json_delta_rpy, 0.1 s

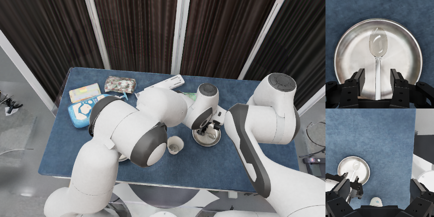R 329 -254 306, -1 1 -100, -100 2 1, 85. L 448 -159 39, -6 -12 -99, -91 40 0, 36. Camera -46 34 1172, 46 1 -89, 6 -100 2

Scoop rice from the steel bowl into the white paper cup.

{"left": {"position": {"x": -1.5, "y": 3.1, "z": 18.4}, "rotation": {"roll": 0.4, "pitch": -0.1, "yaw": 0.0}, "grip": 0.62}}
